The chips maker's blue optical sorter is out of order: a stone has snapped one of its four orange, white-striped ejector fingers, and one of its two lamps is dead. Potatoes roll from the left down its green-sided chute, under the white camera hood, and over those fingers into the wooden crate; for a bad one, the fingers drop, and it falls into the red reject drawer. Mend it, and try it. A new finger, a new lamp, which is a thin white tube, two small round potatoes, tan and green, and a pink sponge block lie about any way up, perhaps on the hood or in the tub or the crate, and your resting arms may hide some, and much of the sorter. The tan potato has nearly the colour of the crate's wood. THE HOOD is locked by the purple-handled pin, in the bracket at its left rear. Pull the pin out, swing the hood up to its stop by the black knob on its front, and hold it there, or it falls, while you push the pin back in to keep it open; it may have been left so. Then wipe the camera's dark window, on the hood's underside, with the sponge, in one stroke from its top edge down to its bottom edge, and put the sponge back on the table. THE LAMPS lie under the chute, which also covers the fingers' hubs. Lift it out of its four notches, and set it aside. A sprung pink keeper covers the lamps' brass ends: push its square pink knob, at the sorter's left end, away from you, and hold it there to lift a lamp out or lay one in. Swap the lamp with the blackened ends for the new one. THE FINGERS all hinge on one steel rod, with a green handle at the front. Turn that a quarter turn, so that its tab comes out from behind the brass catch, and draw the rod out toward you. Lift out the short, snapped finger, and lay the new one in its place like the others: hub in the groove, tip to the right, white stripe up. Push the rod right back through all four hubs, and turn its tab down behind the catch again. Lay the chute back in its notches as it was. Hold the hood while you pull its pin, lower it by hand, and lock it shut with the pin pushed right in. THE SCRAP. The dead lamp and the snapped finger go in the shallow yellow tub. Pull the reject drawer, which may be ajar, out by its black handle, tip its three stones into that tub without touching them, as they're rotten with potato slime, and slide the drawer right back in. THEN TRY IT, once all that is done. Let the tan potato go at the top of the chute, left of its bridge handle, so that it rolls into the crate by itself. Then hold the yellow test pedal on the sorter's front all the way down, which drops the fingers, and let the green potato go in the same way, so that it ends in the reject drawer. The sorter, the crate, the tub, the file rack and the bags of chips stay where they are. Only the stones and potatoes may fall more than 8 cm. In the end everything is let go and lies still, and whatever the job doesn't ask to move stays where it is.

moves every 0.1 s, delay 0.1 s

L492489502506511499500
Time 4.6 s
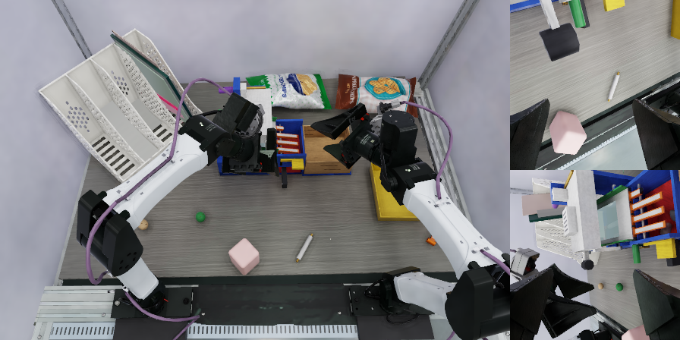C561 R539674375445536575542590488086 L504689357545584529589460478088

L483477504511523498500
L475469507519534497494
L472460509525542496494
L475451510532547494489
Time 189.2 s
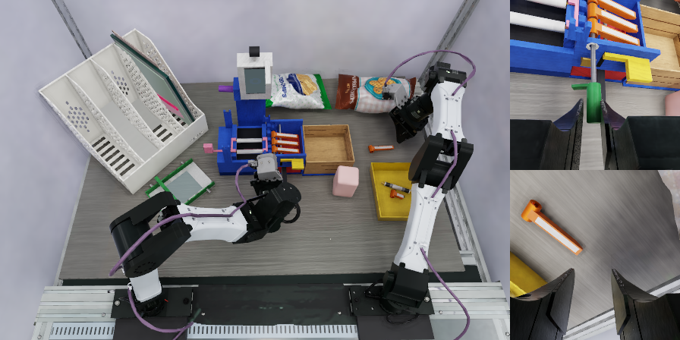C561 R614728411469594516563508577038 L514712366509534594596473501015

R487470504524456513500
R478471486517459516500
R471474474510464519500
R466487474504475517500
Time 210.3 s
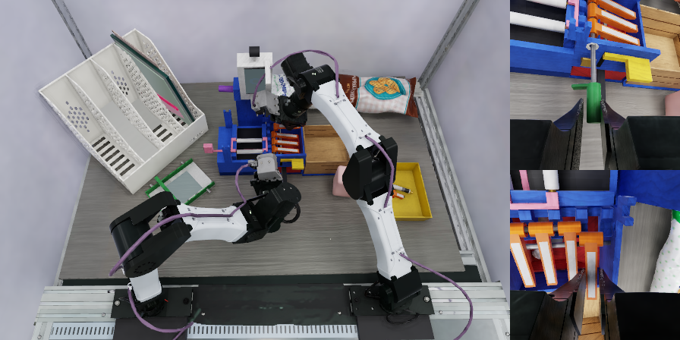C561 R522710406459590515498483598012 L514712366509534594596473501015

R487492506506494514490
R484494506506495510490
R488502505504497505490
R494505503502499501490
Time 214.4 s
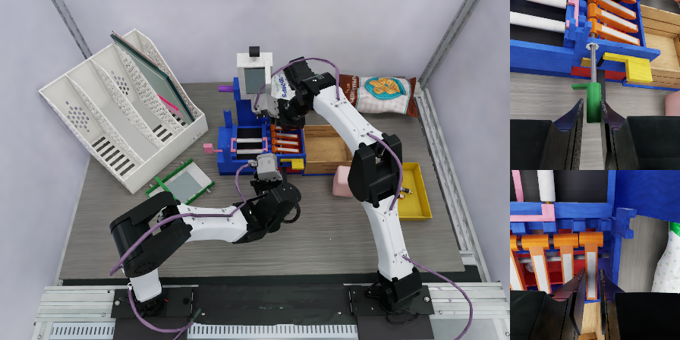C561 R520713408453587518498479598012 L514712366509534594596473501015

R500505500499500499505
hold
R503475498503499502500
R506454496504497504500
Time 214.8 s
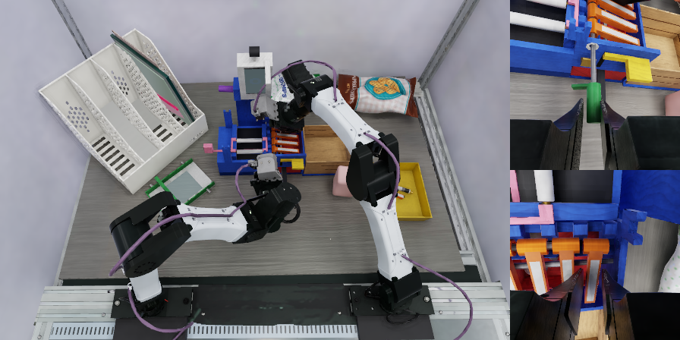C561 R520717408454588516497481598018 L514712366509534594596473501015

R509449495504497504500
R511445494504497504500
R511448492504497504500
R513452489503497503500
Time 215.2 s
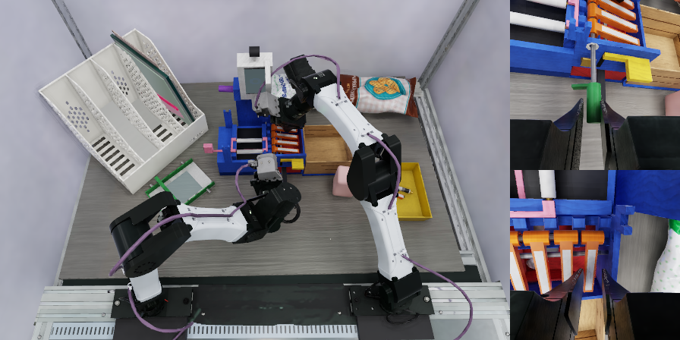C561 R521711408454587516497480598018 L514712366509534594596473501015

R509458490503497503500
R504462491503497503500
R501471494503498503500
R501477495503498503500
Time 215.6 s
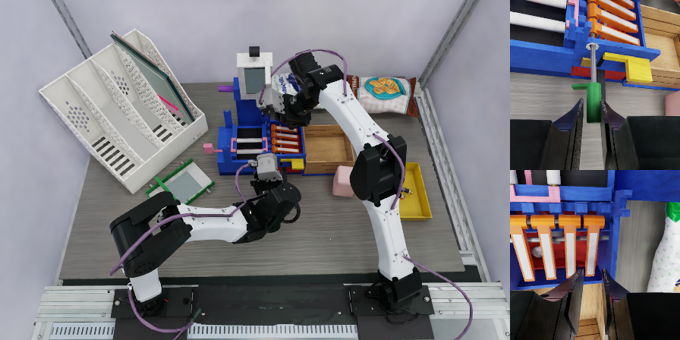C561 R523707407454588516497481598018 L514712366509534594596473501015

R501482496503499502500
R501485497502499502500
R501487498
R501487500503500502500
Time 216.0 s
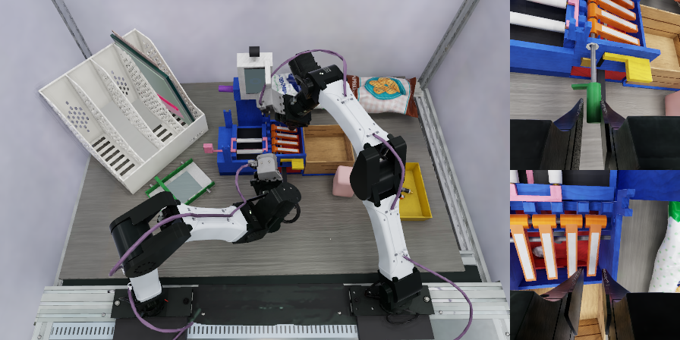C561 R524708406455588515497481598018 L514712366509534594596473501015

R501490500502500501500
R502490499
R502488499
R502488499
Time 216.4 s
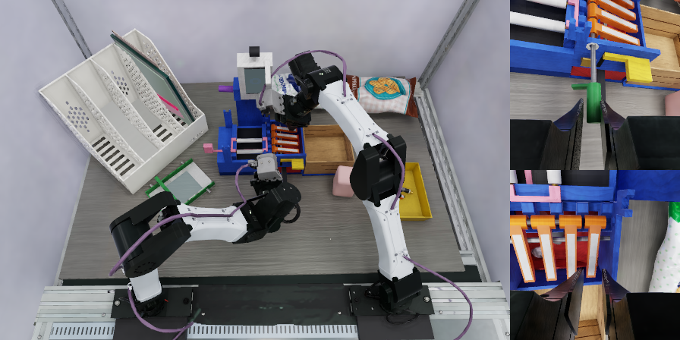C561 R523708407454588516497481598018 L514712366509534594596473501015

R502488499
R501488499
R502488499
R502488499
R502488499
R502488499
R502488499
R502488499
R501488499
R501489499
R501489499
R502489499
R501489499
R501489499
R501489499
R501489499
R501489499
R501489499
R501489499
R501489499
R501489499
R502489499
R501489499 L500498500500500495490
R501489499 L501496501499501490490
R501492499 L501495501499501485490
R501494499 L501493501498501481490
R501494499 L502493500498501484490
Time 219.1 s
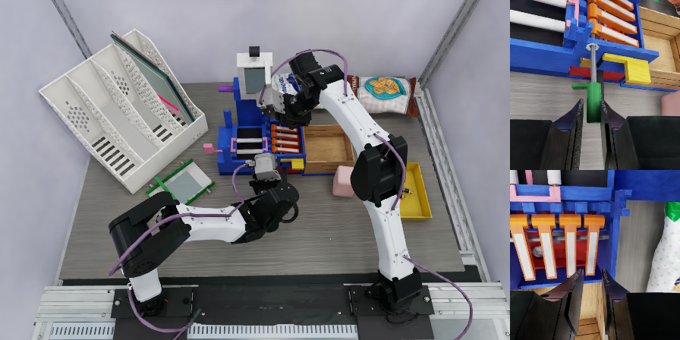C561 R523707407454587516497480598018 L514712366511534593595468501015

R501494499 L502494500499501489490
R501494499 L502494502500501493490
R501494499 L502494505500501494490
R501494498 L502494507500501494490
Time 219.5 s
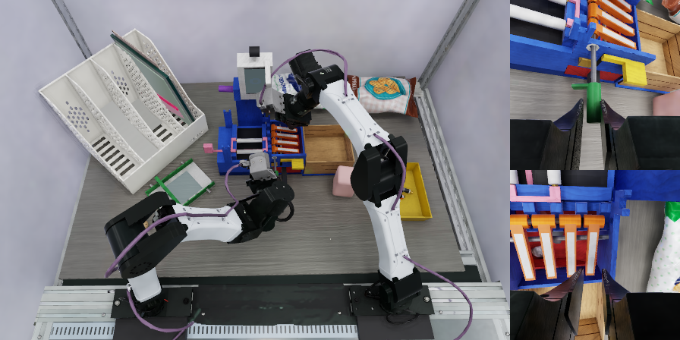C561 R523707407454587516497480598018 L514712366513534593592462501015

R501494499 L502494509500501494490
R501494499 L502494510501501495490
R501495499 L502494510501500496490
R500496498 L502495511501500497490
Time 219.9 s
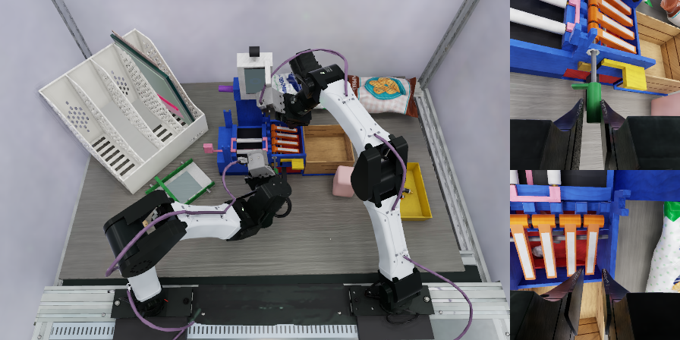C561 R523707407454587517497480598018 L513712368515535592591459501015

R500496498 L503495512501500497490
R500496498 L503494513501500497490
R501496499 L503494514
R501496499 L503495515
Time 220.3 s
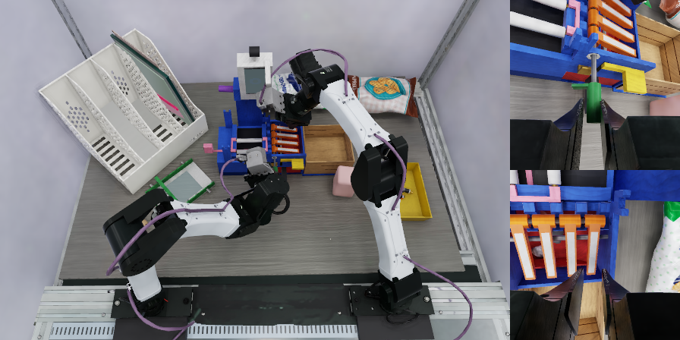C561 R523707407454587517497480598018 L513712370516536592591458501015

R501496499 L504495515
R501496499 L504494515
R501496499 L504494515
R501496499 L503494514
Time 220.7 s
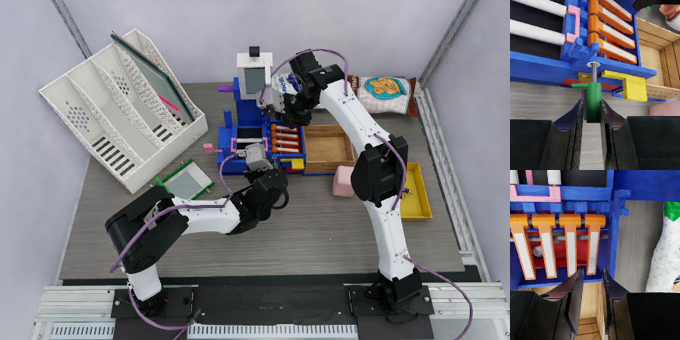C561 R523707407454587517497480598018 L513712373516536592590457501015

R500496498 L503494514
R500496498 L503495514
R500496498 L504495514
R501498499 L503495512
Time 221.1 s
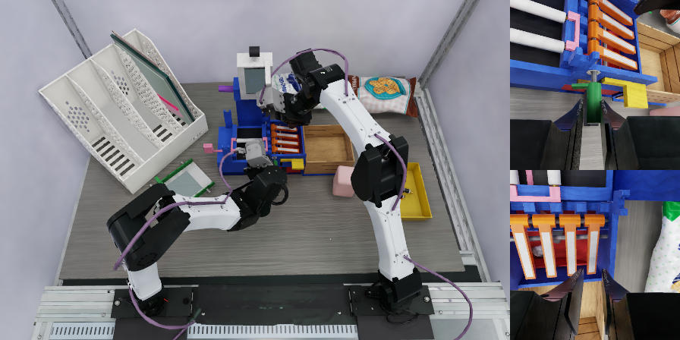C561 R523706407454587517498480598018 L513712375516536592590457501015

L503494508
L503495506
L503495506
L503495506
L503494506
L503494506
L503494505
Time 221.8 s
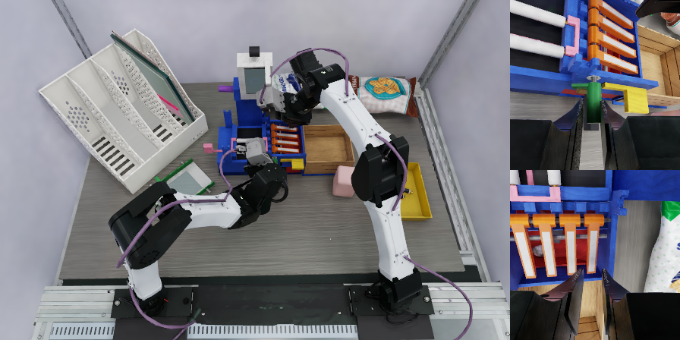C561 R523706406454587517498479598018 L513712376516536592590457501015

L503494504
L503494504
L503495504
L503495504
L503495504
L503494504
L503494503
